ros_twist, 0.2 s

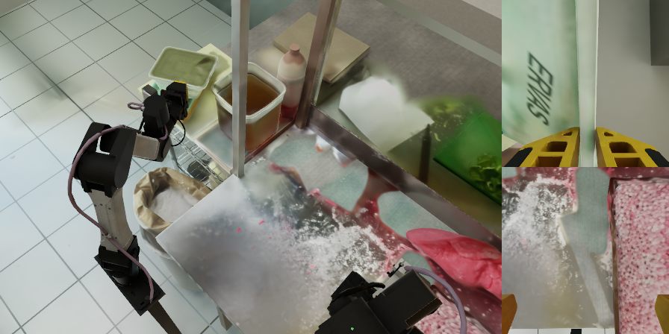R 277 -274 317, 51 0 -86, 0 -100 0, 94. L 440 506 186, 86 51 -4, 4 2 100, 9. Camera -11 -244 1056, 38 39 -84, 72 -70 0

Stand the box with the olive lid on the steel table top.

right_twist: {linear: {x: 0.000, y: 0.000, z: 0.000}, angular: {x: 0.00, y: 0.00, z: 0.00}}
right_gripper: {position: 0.094}
left_twist: {linear: {x: -0.033, y: -0.017, z: 0.000}, angular: {x: 0.00, y: 0.00, z: 0.00}}
left_gripper: {position: 0.000}
